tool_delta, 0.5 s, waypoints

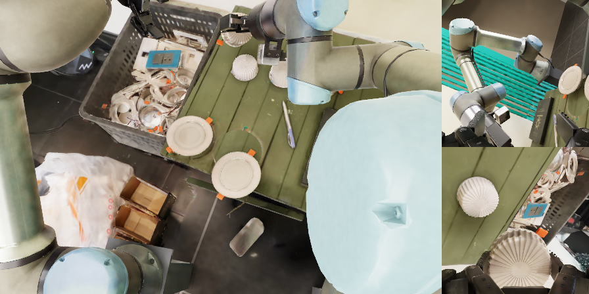R -13 606 539, -46 72 52, -88 -43 -19, 73. L -178 530 509, 67 4 -74, -32 92 -24, 87. Camera 765, -9 93 36, 100 9 0

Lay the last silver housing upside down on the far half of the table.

R469430569543555500460 L500501499500500500501
